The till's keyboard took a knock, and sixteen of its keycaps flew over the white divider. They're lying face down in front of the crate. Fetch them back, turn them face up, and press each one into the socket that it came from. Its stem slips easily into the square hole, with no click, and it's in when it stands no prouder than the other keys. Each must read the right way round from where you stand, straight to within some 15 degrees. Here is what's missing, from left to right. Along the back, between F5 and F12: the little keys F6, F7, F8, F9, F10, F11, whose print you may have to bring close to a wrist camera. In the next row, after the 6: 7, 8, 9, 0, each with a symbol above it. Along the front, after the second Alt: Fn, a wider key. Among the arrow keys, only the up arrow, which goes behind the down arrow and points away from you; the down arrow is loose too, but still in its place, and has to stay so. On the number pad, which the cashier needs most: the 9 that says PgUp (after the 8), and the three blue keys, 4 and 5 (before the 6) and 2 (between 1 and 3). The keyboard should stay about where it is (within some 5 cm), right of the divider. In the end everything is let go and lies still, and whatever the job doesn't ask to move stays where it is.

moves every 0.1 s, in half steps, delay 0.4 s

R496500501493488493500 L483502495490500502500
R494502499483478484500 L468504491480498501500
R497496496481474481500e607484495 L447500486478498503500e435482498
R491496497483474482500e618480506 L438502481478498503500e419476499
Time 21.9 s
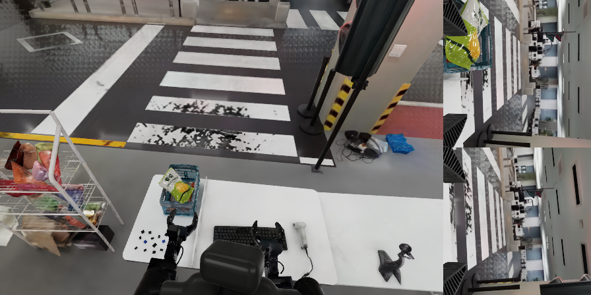C546 R566771386502497600600508498097e574751240 L462764391514511598599501486097e445749242

R486496498483470480500 L432512478479500507500
R484498499483470480500 L434516478479498505500
R492494499485472480500 L433522476479498505500
R492498499483474480500 L438522477479498505500e456480503
R494498501483474480500 L437528475476498504500e456482505
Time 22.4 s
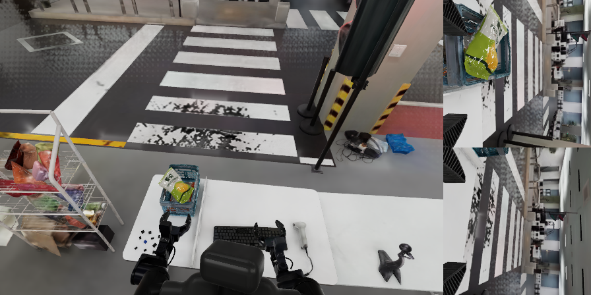C546 R564773385483514598598497518097e591748240 L452767388513529595599499486097e434746242

R494496503483472482500 L439530475477498506500
R496498503483474482500 L440532477479496505500
R496498503485474480500 L444532478478498503500
R492500501483472480500 L444538476478498503500
R492502503483472482500 L444538478478498503500
